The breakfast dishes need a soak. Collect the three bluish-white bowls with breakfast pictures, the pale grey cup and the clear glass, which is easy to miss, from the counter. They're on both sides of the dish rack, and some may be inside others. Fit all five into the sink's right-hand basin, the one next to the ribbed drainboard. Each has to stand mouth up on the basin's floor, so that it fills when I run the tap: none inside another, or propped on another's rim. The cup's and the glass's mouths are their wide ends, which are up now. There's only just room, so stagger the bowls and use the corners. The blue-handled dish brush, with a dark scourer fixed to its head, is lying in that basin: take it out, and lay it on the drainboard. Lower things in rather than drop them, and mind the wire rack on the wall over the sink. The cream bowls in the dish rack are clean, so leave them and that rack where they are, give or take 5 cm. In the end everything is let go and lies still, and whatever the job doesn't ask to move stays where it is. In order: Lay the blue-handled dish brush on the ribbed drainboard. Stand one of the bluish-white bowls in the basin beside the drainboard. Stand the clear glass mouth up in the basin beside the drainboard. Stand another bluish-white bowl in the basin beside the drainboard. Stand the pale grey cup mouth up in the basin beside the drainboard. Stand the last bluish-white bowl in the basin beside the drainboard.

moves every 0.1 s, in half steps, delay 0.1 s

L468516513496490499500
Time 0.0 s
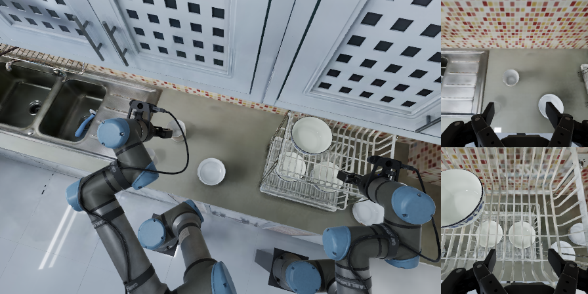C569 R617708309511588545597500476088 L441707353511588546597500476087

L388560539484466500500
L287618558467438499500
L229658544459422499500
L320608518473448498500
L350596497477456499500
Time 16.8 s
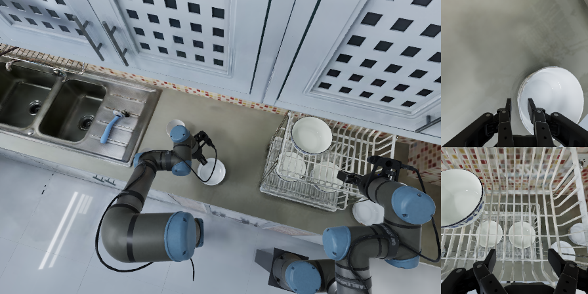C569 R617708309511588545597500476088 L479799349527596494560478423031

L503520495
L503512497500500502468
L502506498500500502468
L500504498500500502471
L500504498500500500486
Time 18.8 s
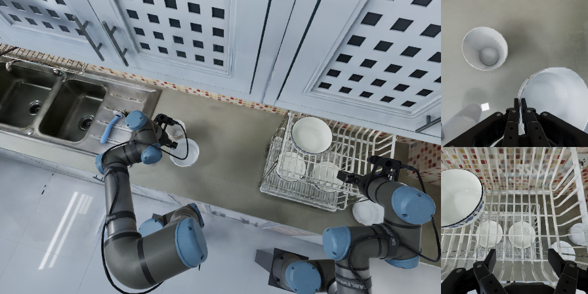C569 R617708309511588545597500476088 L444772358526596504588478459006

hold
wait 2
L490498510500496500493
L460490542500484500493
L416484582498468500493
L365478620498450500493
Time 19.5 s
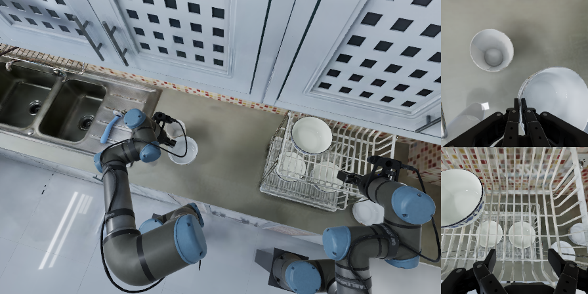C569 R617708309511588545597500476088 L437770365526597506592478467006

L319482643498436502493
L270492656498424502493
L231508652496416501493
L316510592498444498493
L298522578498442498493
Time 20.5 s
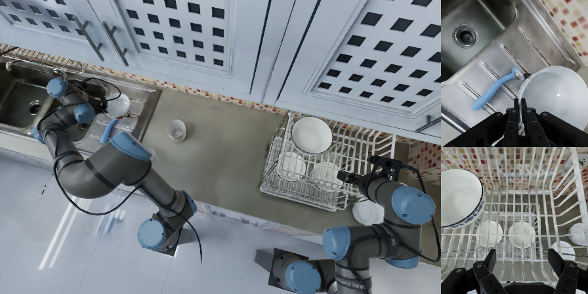C569 R617708309511588545597500476088 L337778409509597523574478563006

L311560497502450498493
L308564483502450498493
L262580471502438500493
L329566466502454498493
L394544474502472500493
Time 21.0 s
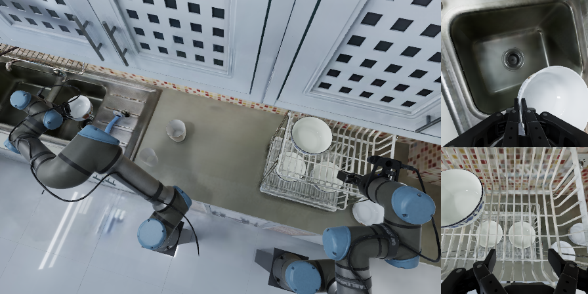C569 R617708309511588545597500476088 L292793405500597526542476588006

L454522488502488500493
L489506498
hold
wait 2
L498554517
L499668551500496498493
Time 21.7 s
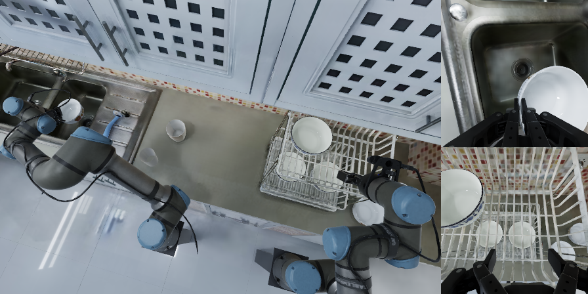C569 R617708309511588545597500476088 L286797404499596527538476589006

L515772577
L516700554
L519636531500498498493
L507550513
L508540508
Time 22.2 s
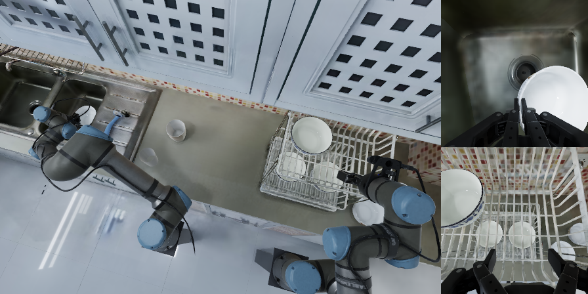C569 R617708309511588545597500476088 L289838415500597526535475591006

hold
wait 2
L506508501
L513518501
L517526502
L515526501
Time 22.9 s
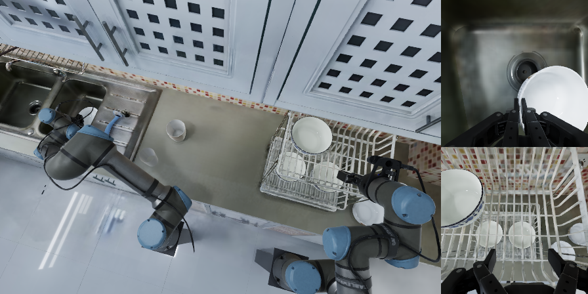C569 R617708309511588545597500476088 L290840415500596527535475590006

L508524500
L504524501
L502522500
L502516500
L500510500
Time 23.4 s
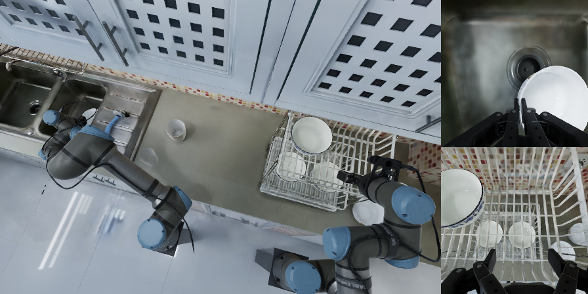C569 R617708309511588545597500476088 L291844415500596526535475590006

L500510500
L500508500500502500519
L498504500500502500519
L498502500500500500519
L500504500500500500508
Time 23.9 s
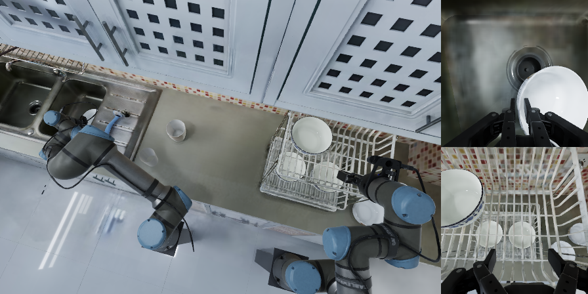C569 R617708309511588545597500476088 L291845415500596527536475590025

L499484494
L498466490
L495438485500502500500
L491424488500504502500
L492428490501508504506
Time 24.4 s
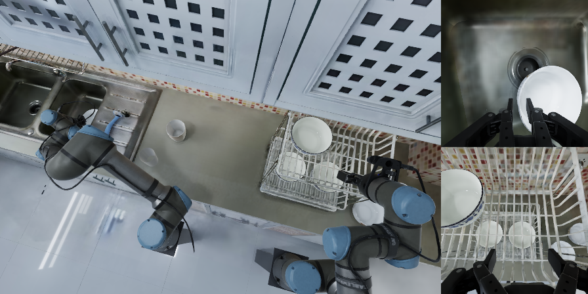C569 R617708309511588545597500476088 L291837413500596527537475590026

L495442495501510504506
L497468497501508504505
L498484498
L498494500
L498494500
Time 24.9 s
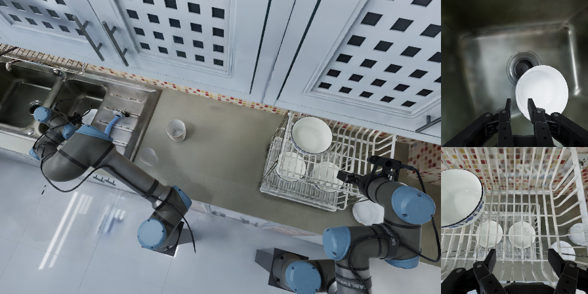C569 R617708309511588545597500476088 L290831413500596527542476588031

L498494500
L498494500
L498496500
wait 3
L502494498
L508478490500506500500
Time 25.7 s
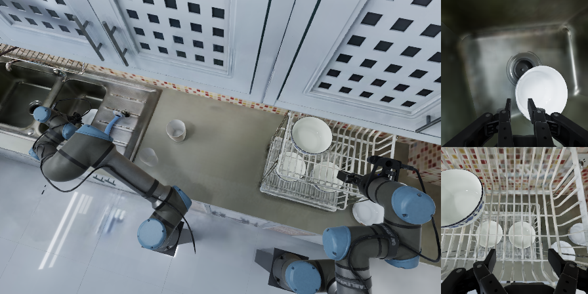C569 R617708309511588545597500476088 L290830413499596527542476588031

L520456479502514502500
L534432468502520502500
L546414457505526503500
L560398448507532503500
L574388436509536504500
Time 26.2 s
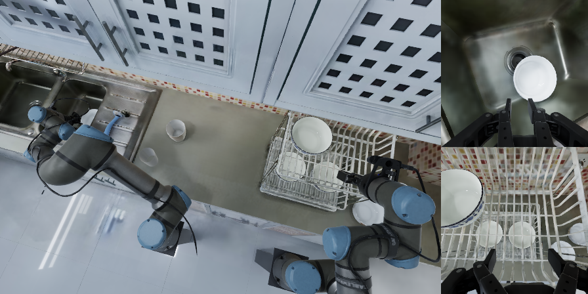C569 R617708309511588545597500476088 L298814405502596530556474579031

L591382429510540506500
L607382419510542508500
L622388413512546510500
L635396406513546511500
L647410404515548513500
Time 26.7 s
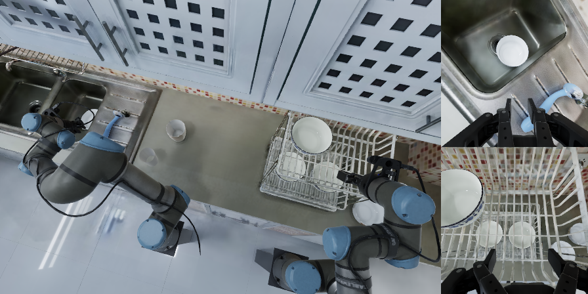C569 R617708309511588545597500476088 L323787386507593536581473553031

L657424406515548513500
L662442409515548513500
L665460412515546513500
L662478417516544515500
L655494424516542515500
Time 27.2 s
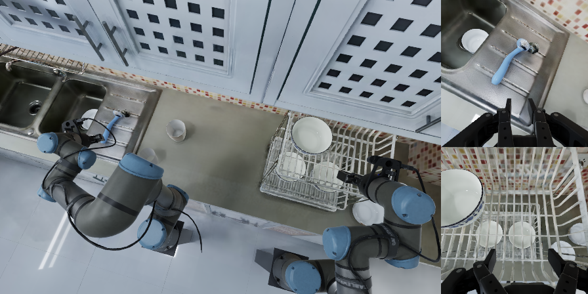C569 R617708309511588545597500476088 L360774365512589544596479516031

L645506433514540515500
L633518442513536513500
L618524451513532513500
L600528459511526512500
L579528470508522510500
